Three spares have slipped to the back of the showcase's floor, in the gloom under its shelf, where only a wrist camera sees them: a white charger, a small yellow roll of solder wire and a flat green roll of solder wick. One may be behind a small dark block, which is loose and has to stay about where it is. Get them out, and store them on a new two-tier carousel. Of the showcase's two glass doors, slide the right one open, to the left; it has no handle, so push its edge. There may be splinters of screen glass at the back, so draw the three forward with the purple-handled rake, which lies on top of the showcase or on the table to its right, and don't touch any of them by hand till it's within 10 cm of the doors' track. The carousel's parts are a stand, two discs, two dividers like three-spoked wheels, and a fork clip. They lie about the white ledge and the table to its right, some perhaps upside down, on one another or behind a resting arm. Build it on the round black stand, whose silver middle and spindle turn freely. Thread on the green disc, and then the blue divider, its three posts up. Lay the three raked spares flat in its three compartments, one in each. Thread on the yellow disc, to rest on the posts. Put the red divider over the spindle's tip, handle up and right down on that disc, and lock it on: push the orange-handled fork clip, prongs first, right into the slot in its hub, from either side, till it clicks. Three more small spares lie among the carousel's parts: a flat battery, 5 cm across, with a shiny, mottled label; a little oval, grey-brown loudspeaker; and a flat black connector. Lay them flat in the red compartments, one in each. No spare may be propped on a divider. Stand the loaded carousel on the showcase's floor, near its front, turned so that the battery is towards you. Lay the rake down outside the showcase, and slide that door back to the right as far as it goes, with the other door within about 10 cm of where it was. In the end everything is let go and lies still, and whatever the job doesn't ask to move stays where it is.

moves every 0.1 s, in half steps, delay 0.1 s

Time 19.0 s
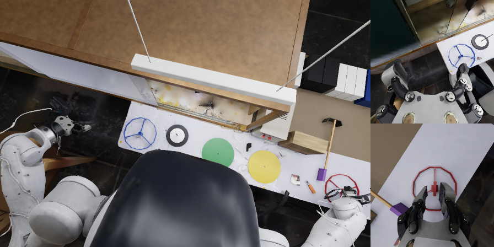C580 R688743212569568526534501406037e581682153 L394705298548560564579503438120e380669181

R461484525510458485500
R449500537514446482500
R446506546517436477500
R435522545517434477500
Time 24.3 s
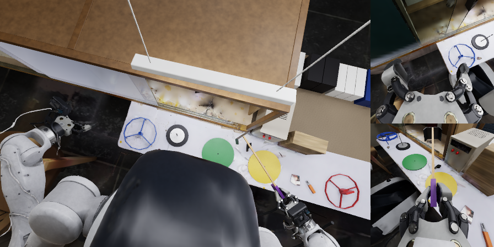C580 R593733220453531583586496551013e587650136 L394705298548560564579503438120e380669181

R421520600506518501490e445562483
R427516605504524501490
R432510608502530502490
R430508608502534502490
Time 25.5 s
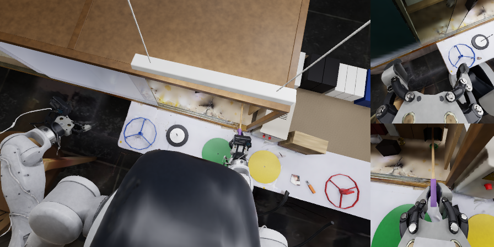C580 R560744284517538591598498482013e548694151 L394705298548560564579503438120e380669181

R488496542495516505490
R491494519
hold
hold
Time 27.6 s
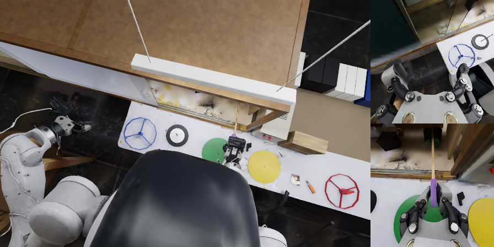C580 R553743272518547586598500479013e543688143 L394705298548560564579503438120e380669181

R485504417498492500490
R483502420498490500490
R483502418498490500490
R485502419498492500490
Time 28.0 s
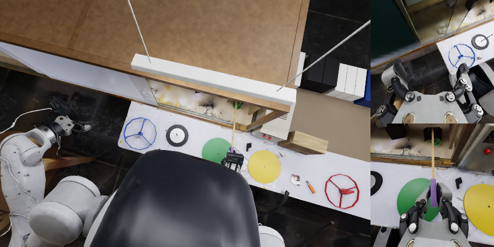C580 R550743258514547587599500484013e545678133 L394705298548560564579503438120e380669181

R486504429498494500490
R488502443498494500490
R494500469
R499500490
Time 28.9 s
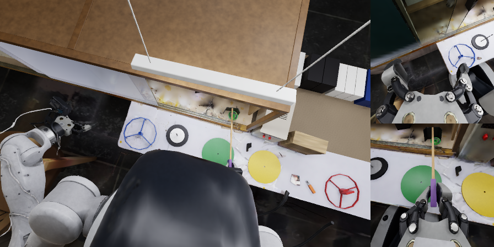C580 R548743246510549587599500489013e547667126 L394705298548560564579503438120e380669181

R500470512
R500474512
R500482512
R494492547504496499490
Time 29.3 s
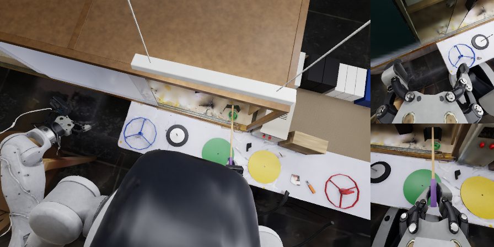C580 R548739248510549587599500489013e547668127 L394705298548560564579503438120e380669181

R489498582506494499490
R485502615508492501490
R483502627508490501490
R482498634510490501490
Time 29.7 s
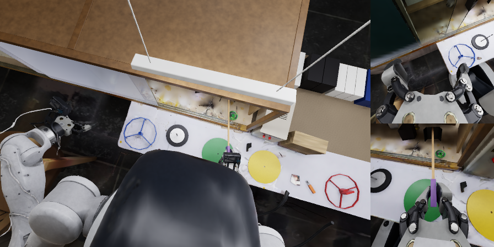C580 R545740264505547588600501494013e547680136 L394705298548560564579503438120e380669181

R480496636512490498490
R475500631512488498490
R473502627512484500490
R472506607508484499490
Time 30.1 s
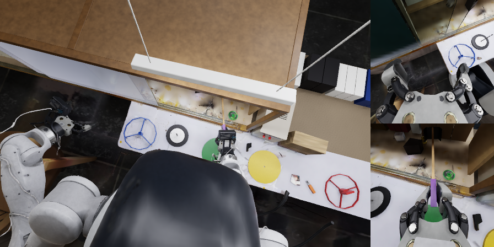C580 R540742292496540592600501504013e548697157 L394705298548560564579503438120e380669181

R476506590506486499490
R485504551504492499490
R496500519
hold
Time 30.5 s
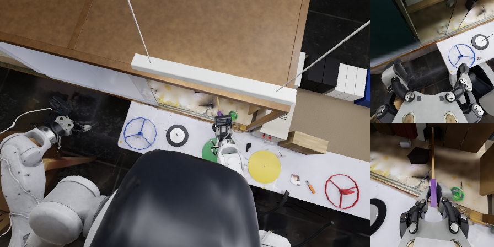C580 R537743304491538592600500510013e549702169 L394705298548560564579503438120e380669181

hold
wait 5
R502500502496500501490
R504502501492500499490
R505498503492500499490
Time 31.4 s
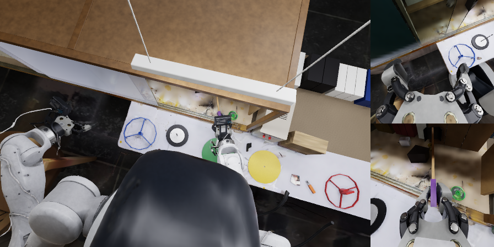C580 R537744303491541591600500510013e549702169 L394705298548560564579503438120e380669181

R505494503494500499490
R503494506492500499490
R501494506490500499490
R501492506
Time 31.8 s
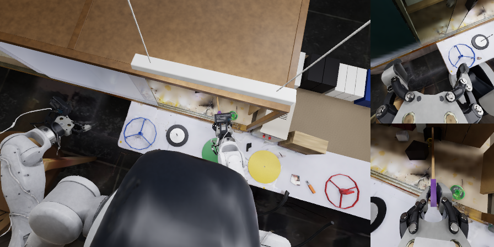C580 R538744304491546588600500510013e549703170 L394705298548560564579503438120e380669181

R500492502498500500490
R502498488
R503498479
R504502455498506500490
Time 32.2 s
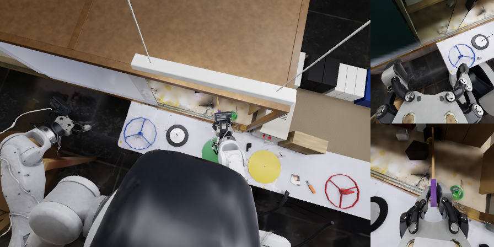C580 R538743303491548587599500510013e549702170 L394705298548560564579503438120e380669181

R506500437498510500490
R501502421500512502490
R503504415500516500490
R496506414498512500490
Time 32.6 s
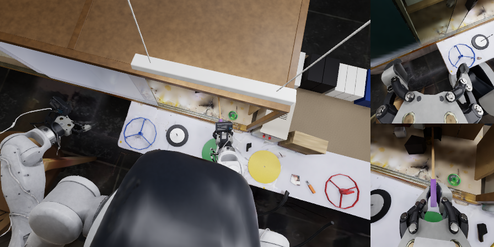C580 R539743291498547588600500502013e547698159 L394705298548560564579503438120e380669181

R489502417498506502490
R487502417
R484504413
R484504413
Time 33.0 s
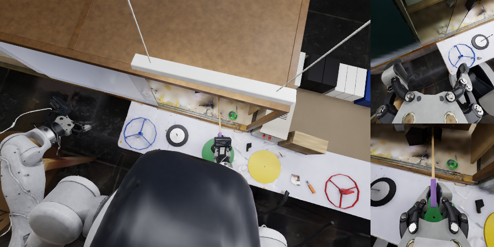C580 R536743273502547588600500498013e545688143 L394705298548560564579503438120e380669181

R486504413498498500490
R496502412
R506504412
R510504426
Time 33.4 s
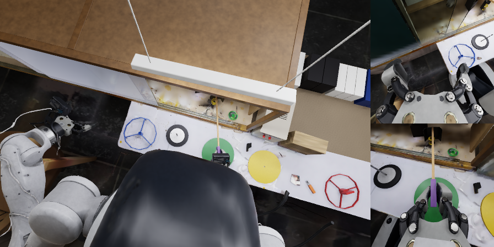C580 R535743259501547588600500499013e546678133 L394705298548560564579503438120e380669181

R510504438496498499490
R508500467
R502500488
hold
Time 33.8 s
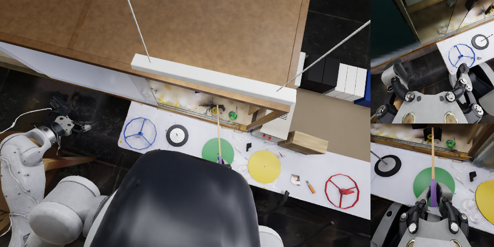C580 R536743249501548588600500499013e548670128 L394705298548560564579503438120e380669181

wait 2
R501496504
R499492510
R500478512
R500466512
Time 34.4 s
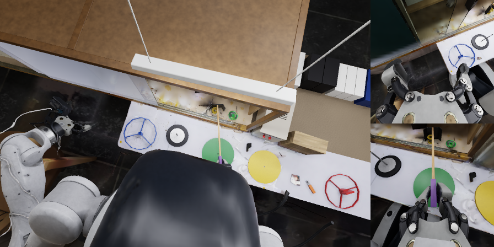C580 R536741250501549587600500499013e548670128 L394705298548560564579503438120e380669181

R499462510
R499464508
R488472528506496501490
R476480548508490501490
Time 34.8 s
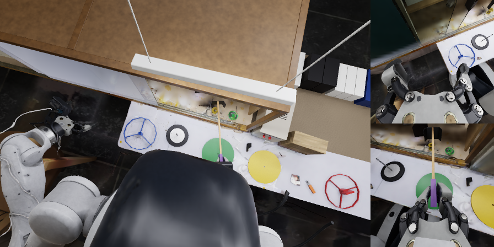C580 R536735253500548588600500500013e549671128 L394705298548560564579503438120e380669181

R461486582508486501490
R452488607510484499490
R448492626510484499490
R449498630506486499490
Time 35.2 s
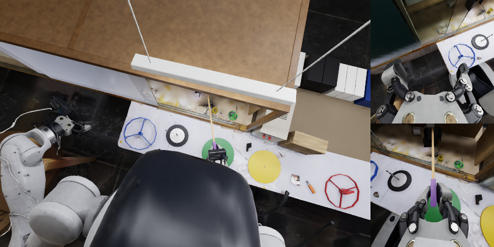C580 R526734272490544589599500512013e547685141 L394705298548560564579503438120e380669181

R449502632506486501490
R447504632506484501490
R447510630504484501490
R447512630504484501490
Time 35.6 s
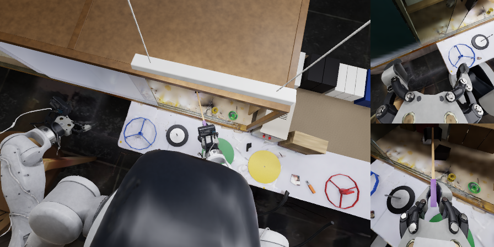C580 R517736294481542589598500521013e544699161 L394705298548560564579503438120e380669181

R454512609504488501490
R464512590504490499490
R478508549502494500490
R494500519
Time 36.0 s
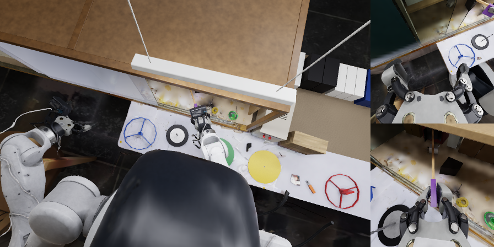C580 R508739314473540588596500529013e541705181 L394705298548560564579503438120e380669181

hold
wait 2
R497502505494500499490
R497502506490500497490
R495498511488500498490
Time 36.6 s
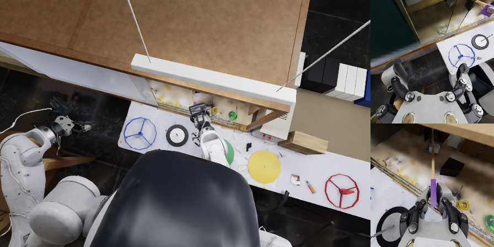C580 R508740314474543586596500529013e541705183 L394705298548560564579503438120e380669181

R496496513487500496490
R496492513489500495490
R497492510492500497490
R501494504
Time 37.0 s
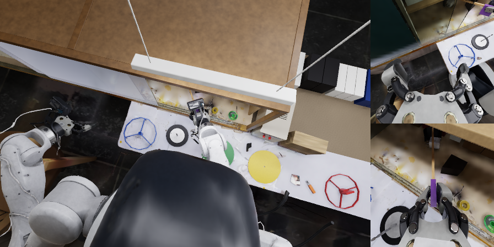C580 R507740316475552582596500529013e540706187 L394705298548560564579503438120e380669181

R502494500498500498490
R506498485
R508498473
R519502447500496500490
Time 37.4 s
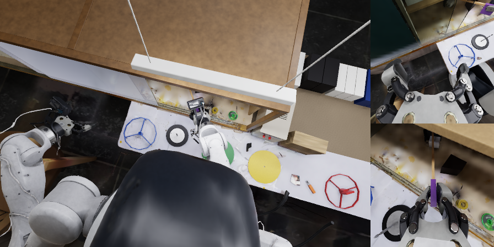C580 R508739314475553581596500529013e540705186 L394705298548560564579503438120e380669181

R527502432500494500490
R532502425500494500490
R532502421500492500490
R533502419498492500490
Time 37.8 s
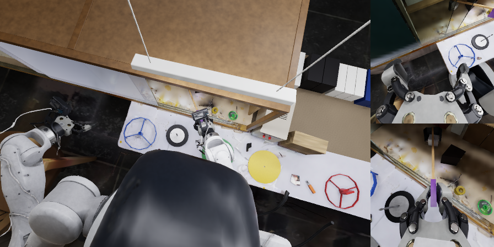C580 R512739301471553580594500534013e545704174 L394705298548560564579503438120e380669181

R534504421498494498490
R532502421500492498490
R531502419500492500490
R533502419498492500490
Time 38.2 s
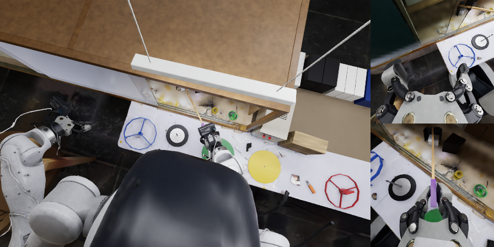C580 R519739286466553578592500539013e553698160 L394705298548560564579503438120e380669181

R531504419498492498490
R527502432500494498490
R520504443500494500490
R512502468
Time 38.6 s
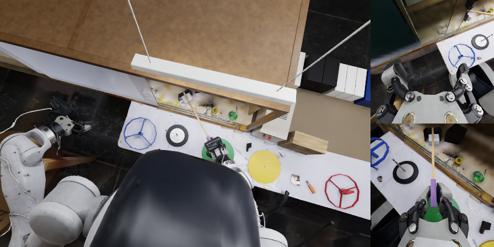C580 R524739272462552576590500544013e559690148 L394705298548560564579503438120e380669181

R507502489
hold
hold
hold
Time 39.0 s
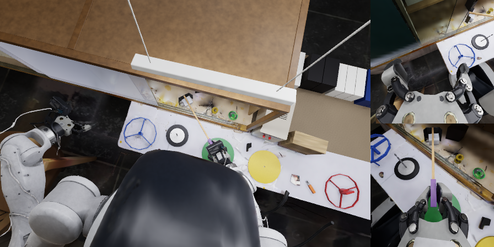C580 R525739269462553576589500545013e561688146 L394705298548560564579503438120e380669181

R499494504
R495492511
R494478513
R495466509
R499452506
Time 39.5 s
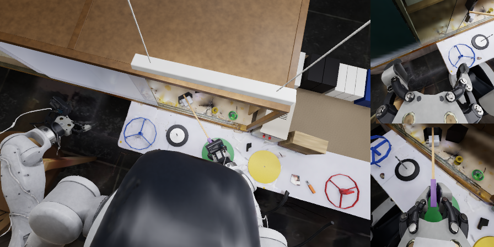C580 R524736271461553575589500545013e561688146 L394705298548560564579503438120e380669181

R503446504
R530458486508500501490
R556476466514498502490
R587498440510498501490
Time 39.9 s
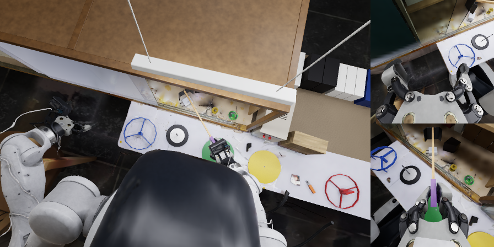C580 R528727270460548578589499546013e563685144 L394705298548560564579503438120e380669181

R601504428508500503490
R613512422506502499490
R613514422502504498490
R615514424
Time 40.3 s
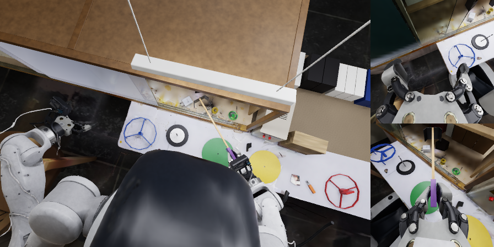C580 R547726257459541581589497546013e569670133 L394705298548560564579503438120e380669181

R615512424499502496490
R612506420501496496490e512448482
R606502415499490496490e525448491
R602498418498488498490
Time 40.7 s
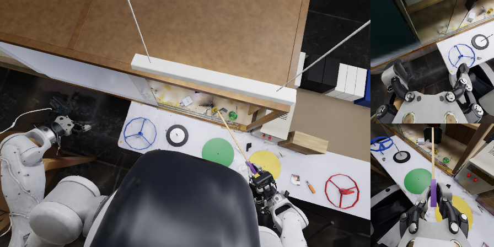C580 R568726242457539581587495548013e572658129 L394705298548560564579503438120e380669181

R596494416498488498490
R600490418498490500490
R604486417496494501490e549448518
R614486430498500500490e549456522
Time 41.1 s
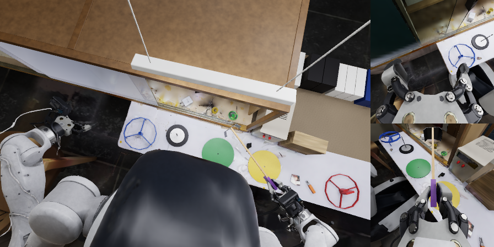C580 R587723226450538578583496556013e579650130 L394705298548560564579503438120e380669181

R614488436500504500490
R620490460506518499490
R622492479510528499490
R632488506516536498490
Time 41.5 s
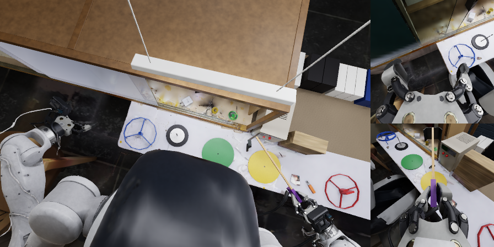C580 R610719216455535582587495550013e586646134 L394705298548560564579503438120e380669181

R638488522520542497490
R626492523516542498490e524522529
R613498517510538501490e528510530
R588518512501532504490
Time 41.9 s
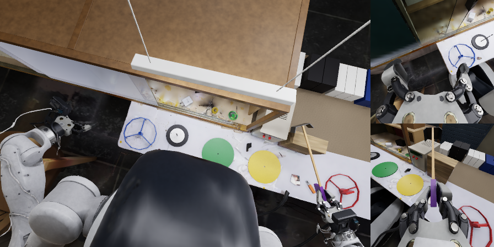C580 R636717219481524595597490522013e589652138 L394705298548560564579503438120e380669181

R578528512497534505490
R579538518497536506490
R585548519499538508490e518530532
R559544518499528506490e520520532
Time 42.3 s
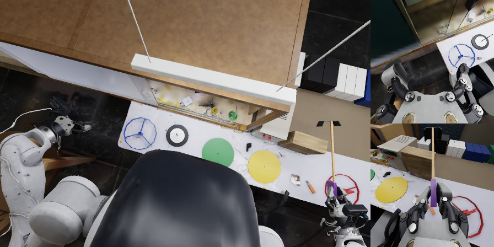C580 R653723222505525597600495496013e591657142 L394705298548560564579503438120e380669181

R528536516497514505490
R517550524491514507490
R519568534485518508490
R520582546487522506490
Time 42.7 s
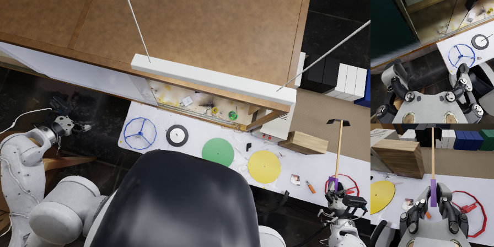C580 R660735227518533593598499481013e593663148 L394705298548560564579503438120e380669181

R525588551489526506490
R519570536492518503490
R511548521498508502490
R507540505
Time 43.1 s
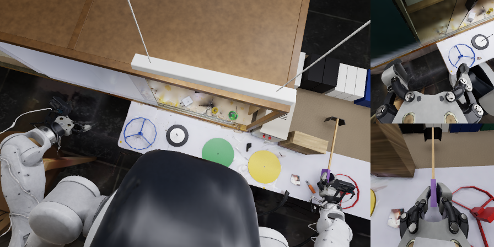C580 R664749234528539588595500469013e593670154 L394705298548560564579503438120e380669181

R502536502
R502522502
R502514500
R502506500500502498520
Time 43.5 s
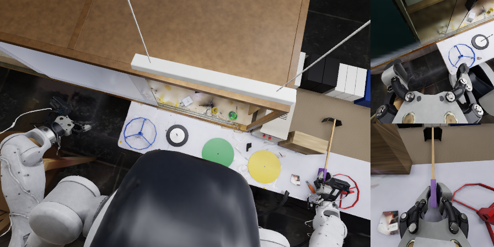C580 R664754234529539587595501468013e592675158 L394705298548560564579503438120e380669181

R500504498500502500520
R498502498500500500516
R500502498
R499504496
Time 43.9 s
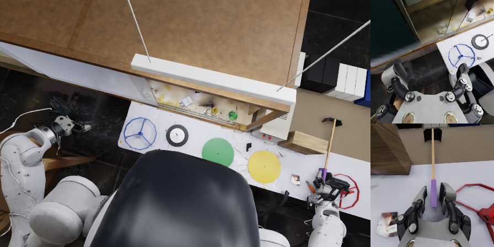C580 R664755235530538587595500468031e592676159 L394705298548560564579503438120e380669181

R499504496
R500504498
R500504498
R500504498
R497504496
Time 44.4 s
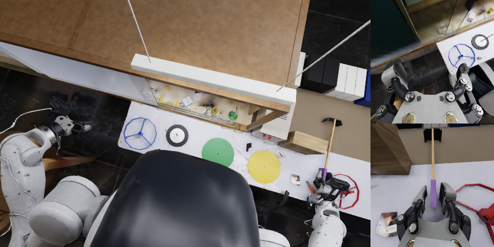C580 R664755234530539587595500468031e592675158 L394705298548560564579503438120e380669181

R497504496
R499504496
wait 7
R497478496
R497458494
R491442495
R485438496498496500500
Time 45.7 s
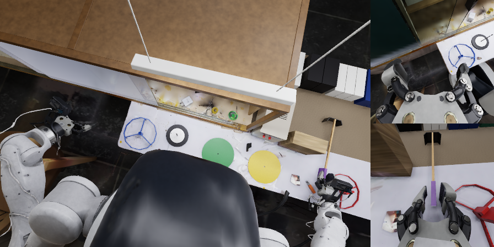C580 R664748234530539587594500467031e593670154 L394705298548560564579503438120e380669181

R454446514496478501540
R430458534492464501540
R402482548489458506536
R384498554487458506517
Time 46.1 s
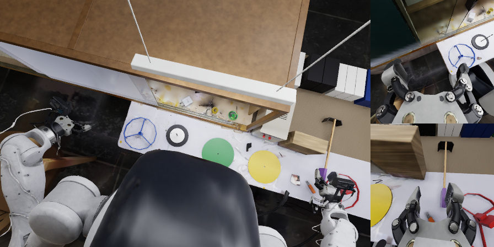C580 R653740238514542590599501484068e595662149 L394705298548560564579503438120e380669181

R374522549485460506507
R375534545485462506500e510500513
R374542539480462505500e508506517
R375536543482464502500
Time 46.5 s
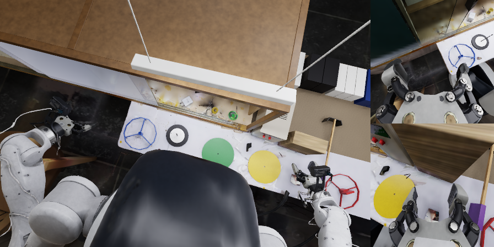C580 R629746247488553584599505511080e598658151 L394705298548560564579503438120e380669181

R370528540482460498500
R368522536479456495500
R367508534479454491500
R365498530478452487500
